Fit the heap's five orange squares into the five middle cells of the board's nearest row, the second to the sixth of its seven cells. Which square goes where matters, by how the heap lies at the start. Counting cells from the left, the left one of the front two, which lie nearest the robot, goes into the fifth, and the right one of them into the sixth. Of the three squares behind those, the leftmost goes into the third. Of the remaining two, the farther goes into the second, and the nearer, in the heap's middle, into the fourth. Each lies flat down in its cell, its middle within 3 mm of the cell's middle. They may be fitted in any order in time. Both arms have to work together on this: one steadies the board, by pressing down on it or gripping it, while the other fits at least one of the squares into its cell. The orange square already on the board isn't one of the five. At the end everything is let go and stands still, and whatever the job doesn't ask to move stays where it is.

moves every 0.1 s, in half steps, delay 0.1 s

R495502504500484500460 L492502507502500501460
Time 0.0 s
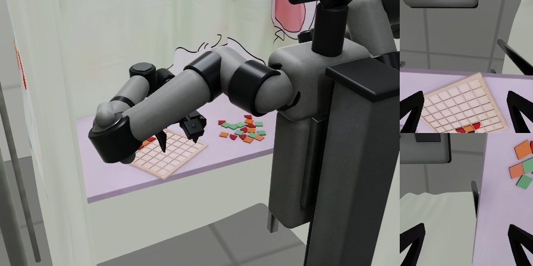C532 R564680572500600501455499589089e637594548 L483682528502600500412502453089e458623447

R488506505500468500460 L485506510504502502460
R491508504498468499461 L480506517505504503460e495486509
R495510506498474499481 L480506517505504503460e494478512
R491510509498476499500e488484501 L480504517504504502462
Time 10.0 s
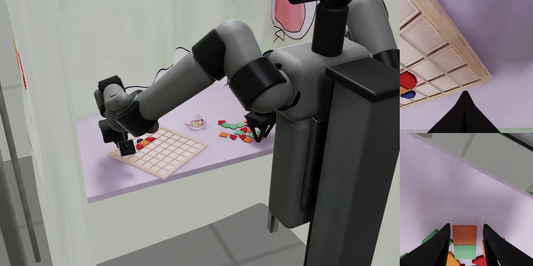C532 R547714589500600501437501422035e608620562 L434710570486594532408500460000e464630483

R502502496 L502508501
R502502496 L497504505
R503502499 L500506504
L502508505
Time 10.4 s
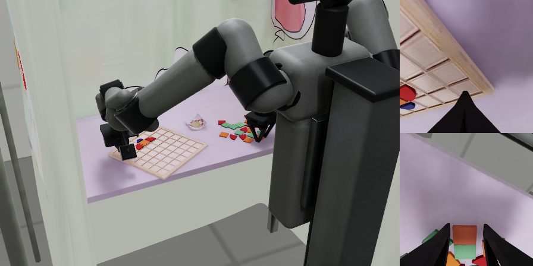C532 R547714589500600501437501422035e608620562 L434712569487594531408500460000e464629484

L504506505
L503506504
R501502498500500500484 L503504504e501490507
R501502498500500500484 L504506502e499488506
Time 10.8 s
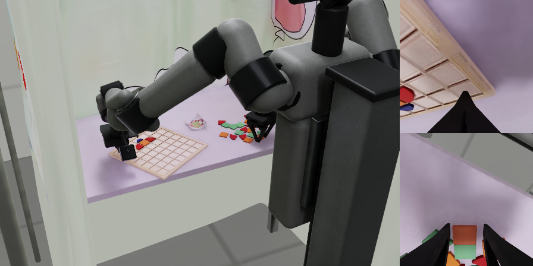C532 R547714589500600501437501422032e608620562 L434713569486594532408500460000e465629484

R501502498498500499491 L504506497
R505500496498498499495 L502506496
R505498496499498497495 L505506496
R504496500499500497495 L505508494498502499500
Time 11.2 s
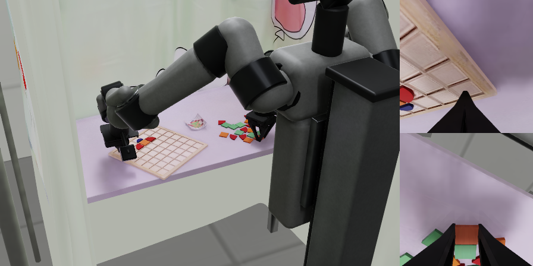C532 R547714589499600501437501422024e608620562 L434713570486594532408500460000e465628485

R503496499498500499505 L504510493
R503496499 L505510494
L507508495
L507508495
L507508495
L505508494
L506508497
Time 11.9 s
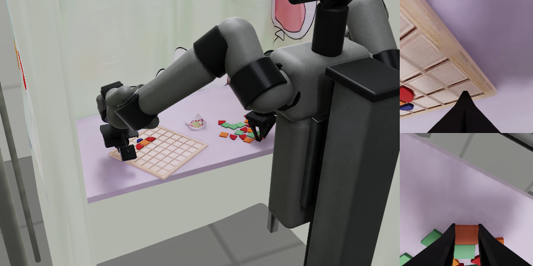C532 R547714589499600501437500422024e608620562 L434713570486593533408500460000e464628485

L506506497
L505506496
L503506495
L504506497
L504506497
L502506496
L500506496
L500506496
L500504496
L500504496
L500504496
R500482500 L502504496
R500462500 L500504496
R487458500499514497500 L500504496
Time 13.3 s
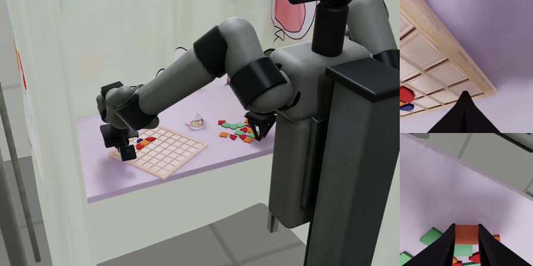C532 R547713588499600499437499422024e608619562 L434713570486593533408500461000e464628485

R471466491497528496500 L502506496
R457480487496534495500 L502504496
R449484485496534495500 L502504496
R447486486496534495500 L502504496
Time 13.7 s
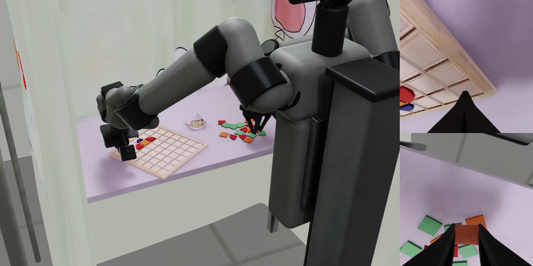C532 R542705585502600495423498436024e606614563 L434713570486593533408500461000e464628485

R448488484495534497500 L502506496
R449492485496536495500 L502504496
R451496481496536495500 L502504496
R451496481496534495500 L502504496
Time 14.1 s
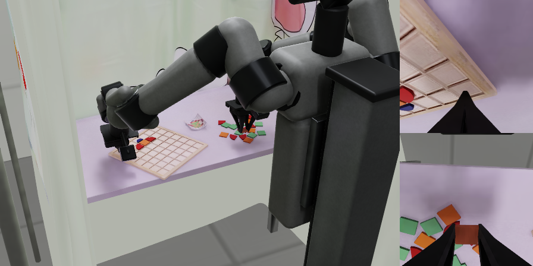C532 R531703582502599490409498458024e601613564 L434713570486593533408500461000e464628485

R451496481494534495500 L503504499
R447498477493534496500 L503504499
R446500474493534496500 L502504496
R449502473493534496500 L500506496
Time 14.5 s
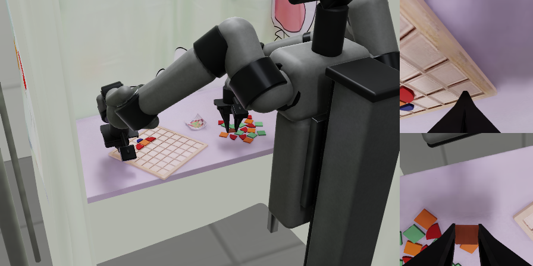C532 R522701580502599486402499479024e598614564 L434713570486593533408500461000e464628485

R448502470493534496500 L502504496
R447502472491534495500 L500504496
R447502472491534495500 L499504497
R446504474493534496500 L503504499
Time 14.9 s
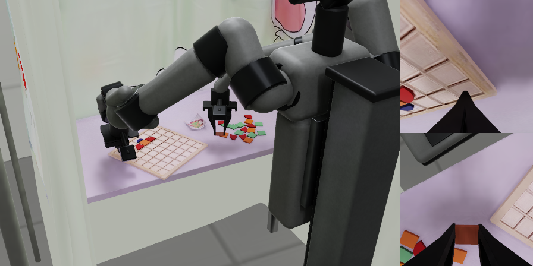C532 R513702575501598480400502504024e593617564 L434713570486593533408500461000e464628485

R449502478493536496500 L502504496
R448504475491536495500 L500504496
R449506478491536495500 L500504496
R449508476491536495500 L501504498
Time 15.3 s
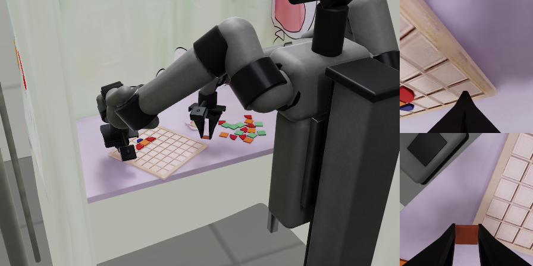C532 R501702571497597475405505532024e586621562 L434713570486593533408500461000e464628485

R453508478493532496500 L501504498
R466506482496520498500 L502504496
R473508486496518498500 L500504496
R475510491496520498500 L499504497
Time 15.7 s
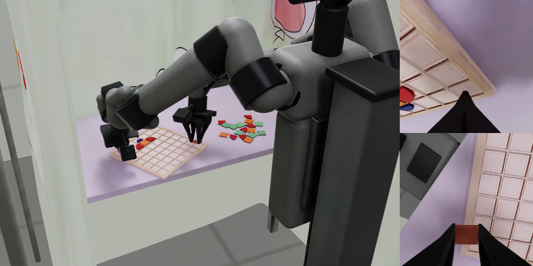C532 R493703567495596472413509548024e580624561 L434713570486593533408500461000e464628485

R475508491496518500500 L502504496
R485510494497510501500 L500504496
R493512501 L500504496
R499516506 L501504498
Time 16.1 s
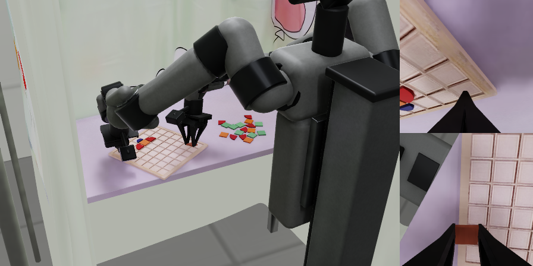C532 R490705566493595470417511555024e577626559 L434713570486593533408500461000e464628485

R497512505 L503504499
R495508506 L502504496
R494506503 L500504496
R495506506 L501504498
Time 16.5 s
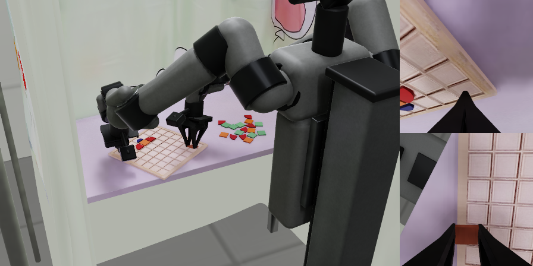C532 R491707567493595470418512556024e577627559 L434713570486593533408500461000e464628485

R495504506 L501504498
R495502504 L500504496
R495500502 L500504496
R496500500 L500504496
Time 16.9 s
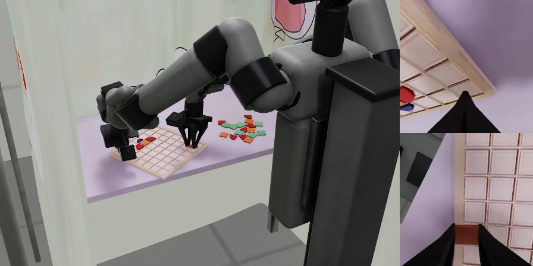C532 R490708568493595470418512556024e576627559 L434713570486593533408500461000e464628485

L502504496
L501504498
L503504499
L502504496
L500504496
L502504496
L503504499
L501504498
L500504496
L500504496
R501504503 L500504496
R503506506 L501504498
R505510507 L501504498
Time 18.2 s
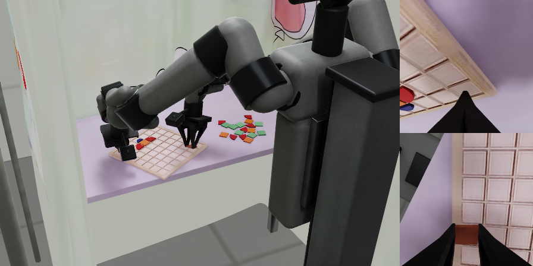C532 R490708568493595470418511556024e576628559 L434713570486593533408500461000e464628485

R506508505 L500504496
R503508506 L500504496
R501508507 L500504496
R502506505 L501504498
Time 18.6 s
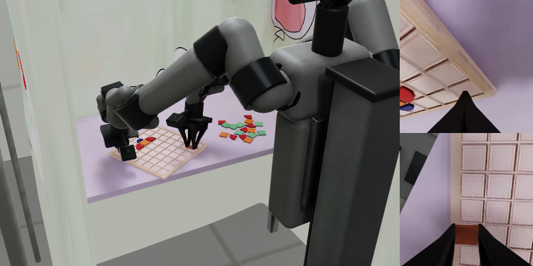C532 R490710570493595471418511556024e576628558 L434713570486593533408500461000e464628485

L501504498
L502504496
L500504496
L500504496
L501504498
L501504498
L502504496
L500504496
L500504496
L501504498
L501504498
L502504496
L500504496
L500504496
L502504496
R500502504 L501504498
R498502508 L503504499
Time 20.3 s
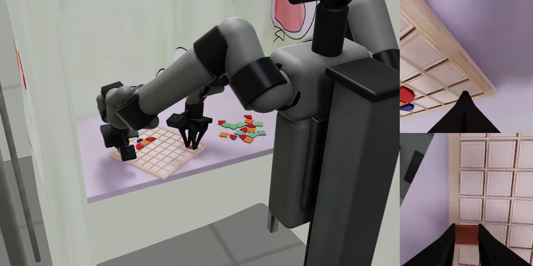C532 R490710570493595470418511556024e575629558 L434713570486593533408500461000e464628485

R499502511 L502504496
R499500511 L500504496
R500500504 L502504496
L501504498
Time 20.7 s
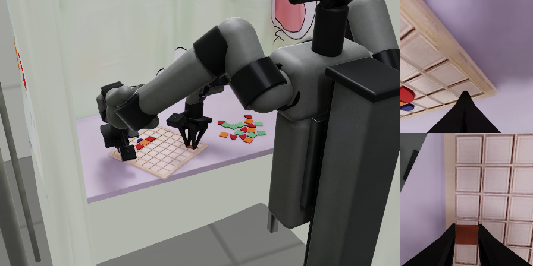C532 R490711571493595471418511556024e575629558 L434713570486593533408500461000e464628485

R500498500500500500514 L501504498
R500498500500500500512 L500504496
R502498501500500500508 L500504496
L501504498
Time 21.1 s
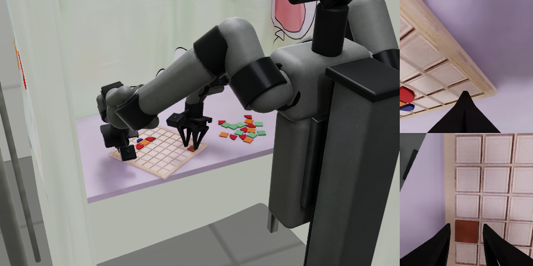C532 R490711572492595471418511556035e575629558 L434713570486593533408500461000e464628485

L501504498
L500504496
R500490500 L500504496
R500480500 L499504497
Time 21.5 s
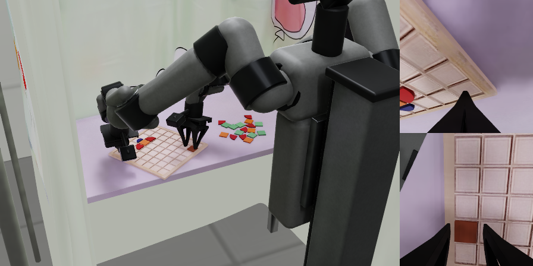C532 R490710571492595471418510556035e575628558 L434713570486593533408500461000e464628485

R501486503 L503504499
R506494505 L499504497
R507500504 L498504495
R507502504 L500504496
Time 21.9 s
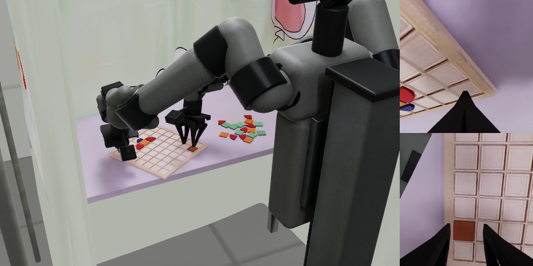C532 R489708571491595471417509555035e575628558 L434713570486593533408500461000e464628485

R506502501 L499504497
R506502501 L503504499
R505502503 L500504496
R504500502 L500504496
L501504498
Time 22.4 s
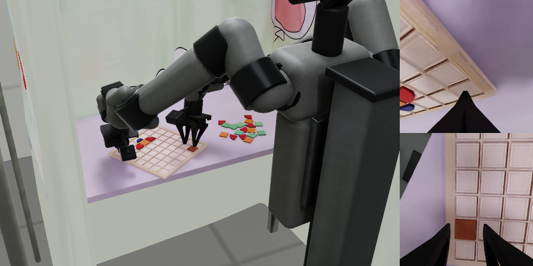C532 R489708571492595471418510556035e575628559 L434713570486593533408500461000e464628485

L503504499
L500504496
L498504495
L501504498
L503504499
L500504496
L498504495
L501504498
L503504499
L500504496
L498504495
L501504498
L503504499
L500504496
R510498503502486501500 L498504495
R517496507505470503500 L502504496
R528496510507462504500 L501504498
R536498512507462504500 L503504499
R542500515507464504500 L499504497
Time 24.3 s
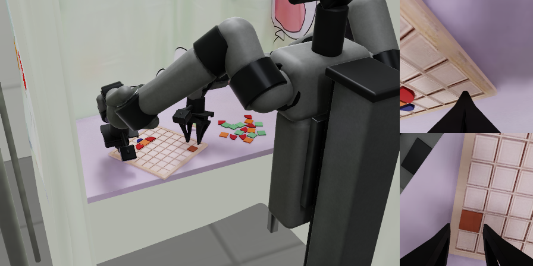C532 R492707572494596472410507543035e577626560 L434713570486593533408500461000e464628485

R540498514507464504500 L498504495
R538496513507462504500 L500504496
R536496512507462504500 L499504497
R538498513507464504500 L501504498
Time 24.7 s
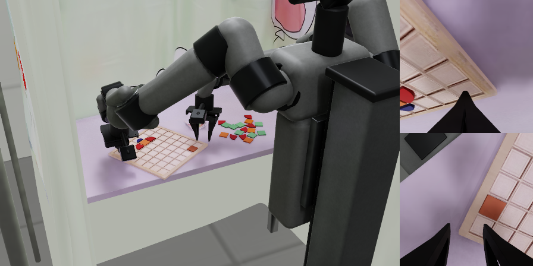C532 R501706575499597476401503516035e582623562 L434713570486593533408500461000e464628485

R538498513507464504500 L500504496
R538496513507462504500 L500504496
R535496511509462505500 L501504498
R535496511508464506500 L503504499
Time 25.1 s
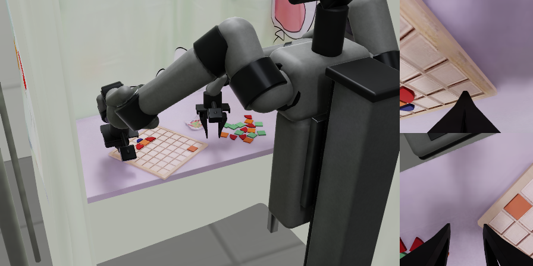C532 R509705578503598481401501490035e586621563 L434713570486593533408500461000e464628485

R538498513506464505500 L500504496
R536496512506464505500 L500504496
R535494511506464505500 L501504498
R536494512505464503500 L503504499
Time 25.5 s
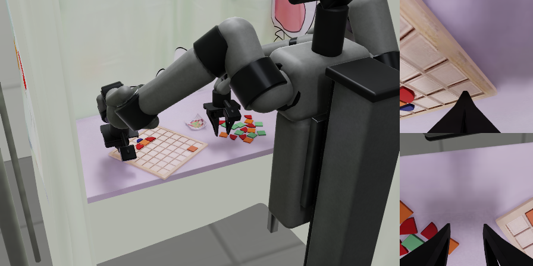C532 R515704580503599486405499468035e589618563 L434713570486593533408500461000e464628485

R535494511505462503500 L500504496
R533496510506464505500 L500504496
R536496514506466505500 L502504496
R536496512504464505500 L501504498
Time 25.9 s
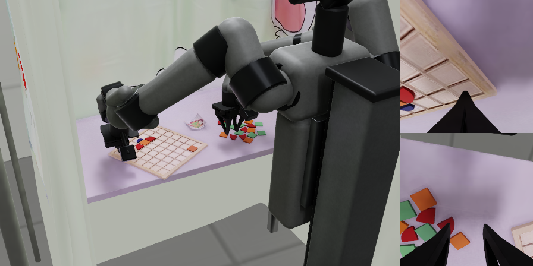C532 R523704583504600493417500445035e591616564 L434713570486593533408500461000e464628485

R535498511504464505500 L501504498
R535502507503464506500 L499504497
R538508504503464504500 L500504496
R526508498500478500500 L500504496
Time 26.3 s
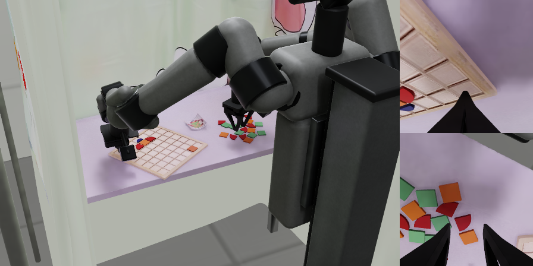C532 R529703587502600499433501425035e596616564 L434713570486593533408500461000e464628485

R520510497499484502500 L500504496
R517508498500478504500 L501504498
R519508499500484500500 L503504499
R513516493496494498500e496494500 L499504497
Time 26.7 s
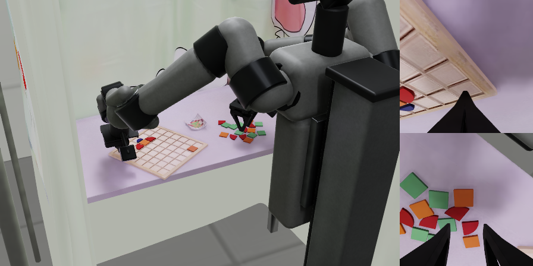C532 R534704588499600503447502415035e600619564 L434713570486593533408500461000e464628485

R502518492e488490501 L498504495
R500516500 L500504496
R494506499 L499504497
R493508496 L501504498
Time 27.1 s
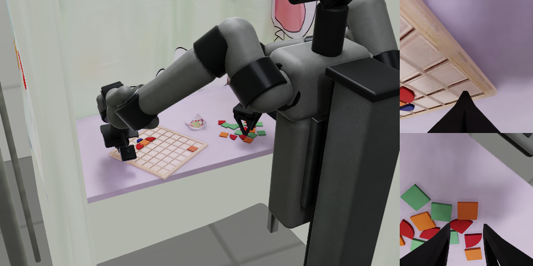C532 R536707588501600501448502414035e600619564 L434713570486593533408500461000e464628485

R495512497 L500504496
R496512495 L500504496
R497514494e491496500 L499504497
R496514495e488494501 L503504499
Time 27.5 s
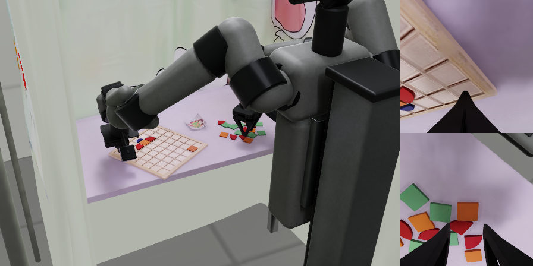C532 R536708588500600502448502414035e599620564 L434713570486593533408500461000e464628485

R497508496 L500504496
R494500499 L498504495
R497500496 L502504496
R497502496 L503504499
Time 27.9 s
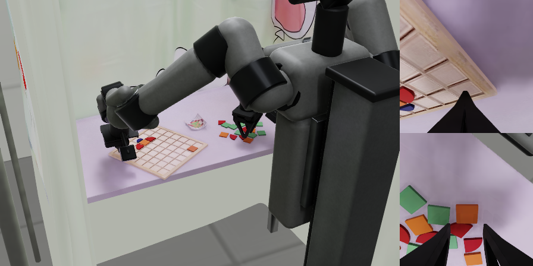C532 R536709588500600501448501414035e598619564 L434713570486593533408500461000e464628485

R497502496 L503504499
R497502496 L502504496
R497502496 L500504496
L501504498
L501504498
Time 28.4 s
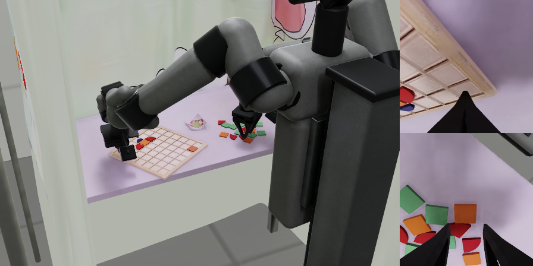C532 R535709588500600501449501414035e598619564 L434713570486593533408500461000e464628485

L500504496
L500504496
L499504497
L501504498
L499504497
R504502497 L500504496
R505502498 L500504496
R503506499 L499504497
R500510500 L501504498
R498510499 L500504496
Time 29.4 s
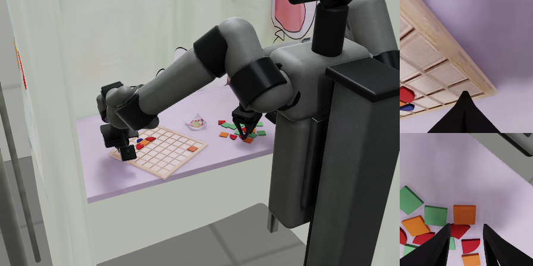C532 R535710587500600501449501414035e598619564 L434713570486593533408500461000e464628485

R501512498 L500504496
R498510499 L499504497
R498506499 L501504498
Re496494500 L500504496
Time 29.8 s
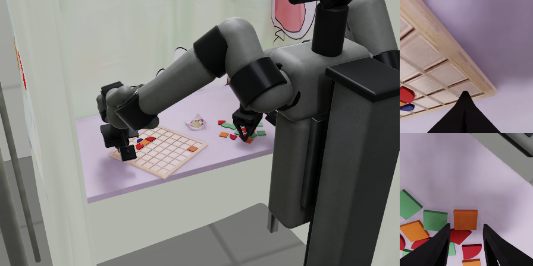C532 R536712587500600501449501414035e597620563 L434713570486593533408500461000e464628485

L500504496
L501504498
R496496503 L503504499
R497496501 L500504496
